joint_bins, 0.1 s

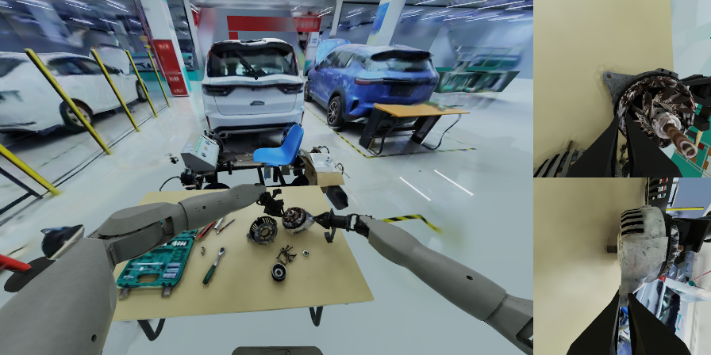R joints -23 -55 46 93 49 29 10, 601 -192 75, 47 73 -49, 18 46 87, 9. L joints 68 31 -92 -75 125 48 -13, 630 -29 69, -2 -59 -80, -31 -76 57, 11. Torso joints -307. Base. Camera 157 59 724, 77 0 -64, 0 -100 0

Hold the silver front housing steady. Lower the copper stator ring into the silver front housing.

128 128 128 128 128 128 128 0 128 128 128 129 128 129 129 71 128 128 128 128
